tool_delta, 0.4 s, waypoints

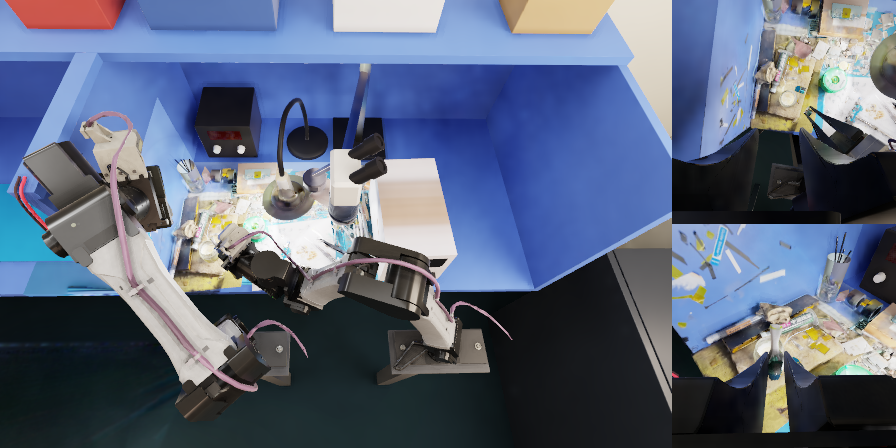R -253 747 326, -83 3 56, 56 -2 83, 15. L -314 557 312, -13 71 69, 98 0 18, 40. Camera 852, 2 89 46, 100 -2 0

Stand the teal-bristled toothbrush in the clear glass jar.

R497495500501500500485 L500500500500500500501
